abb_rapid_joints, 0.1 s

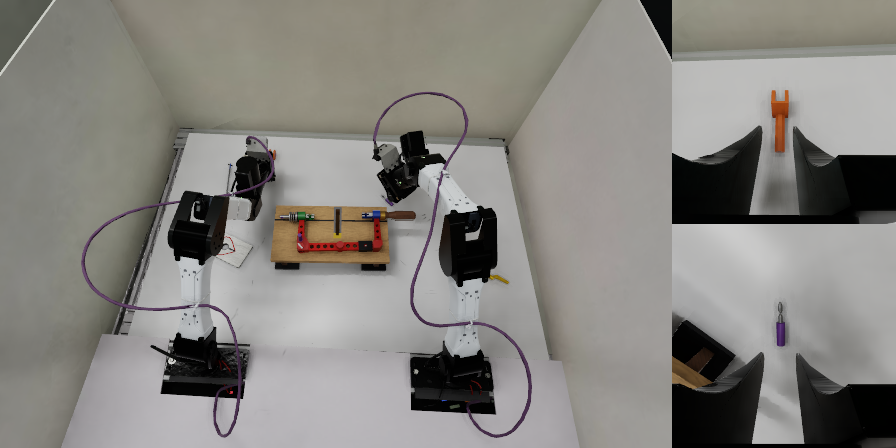R joints 13 129 106 -42 -14 -28, 493 -167 59, 36 34 -87, 69 -73 0, 30. L joints -8 133 75 47 -5 0, 610 234 50, 98 -5 -20, -5 -100 0, 28. Camera -108 -23 984, 47 2 -88, 5 -100 0
T_ROB_R: MoveAbsJ [12.8,129.4,106.4,-41.8,-14.3,-27.6], vmax, fine, tool0;
T_ROB_R: g_MoveTo 29.9;
T_ROB_L: MoveAbsJ [-8.4,132.9,75.2,47.4,-4.9,-0.4], vmax, fine, tool0;
T_ROB_L: g_MoveTo 28.4;

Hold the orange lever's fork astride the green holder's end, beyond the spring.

T_ROB_R: MoveAbsJ [12.9,130.3,104.9,-38.9,-14.4,-27.4], vmax, fine, tool0;
T_ROB_R: g_MoveTo 30.4;
T_ROB_L: MoveAbsJ [-8.6,137.5,78.9,47.8,-5.6,-0.5], vmax, fine, tool0;
T_ROB_L: g_MoveTo 27.7;
